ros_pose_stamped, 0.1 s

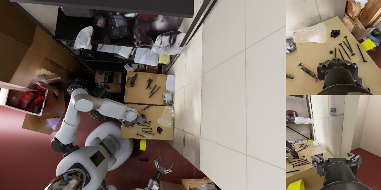R 420 -342 179, 92 27 -29, 28 -96 0, 102. L 468 -47 58, 14 -44 -89, -95 -32 1, 3. Camera 497 26 1415, 8 9 -99, 75 -66 0
right_pose: {position: {x: 0.4205, y: -0.3417, z: 0.1790}, orientation: {x: -0.794, y: -0.111, z: -0.591, w: 0.084}}
right_gripper: {position: 0.1018}
left_pose: {position: {x: 0.4679, y: -0.0472, z: 0.0582}, orientation: {x: 0.789, y: -0.567, z: 0.189, w: 0.141}}
left_gripper: {position: 0.0034}

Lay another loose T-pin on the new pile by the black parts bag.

left_pose: {position: {x: 0.4682, y: -0.0477, z: 0.0611}, orientation: {x: 0.789, y: -0.567, z: 0.190, w: 0.141}}
left_gripper: {position: 0.0000}
